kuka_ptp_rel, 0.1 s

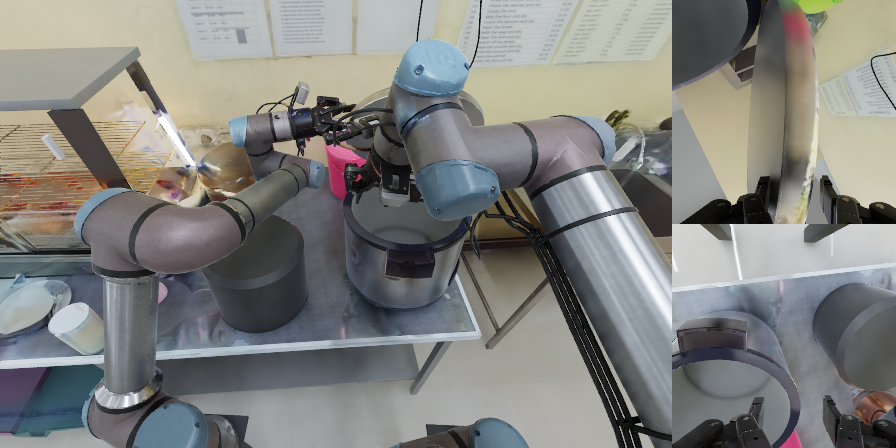R joints 104 -108 87 -91 -87 17, 379 -64 511, 35 13 -93, 0 99 14, 54. L joints 70 -58 73 -200 -146 23, 669 -28 545, 23 -97 5, 87 23 43, 46. Camera -85 -9 916, 69 3 -72, 4 -100 0

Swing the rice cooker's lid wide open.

R: PTP_REL {A1 0.34, A2 -0.17, A3 0.53, A4 -0.29, A5 0.21, A6 0.42}
R: GRIP(54.6)
L: PTP_REL {A1 0.00, A2 0.18, A3 -0.47, A4 0.25, A5 0.35, A6 -0.73}
L: GRIP(46.2)
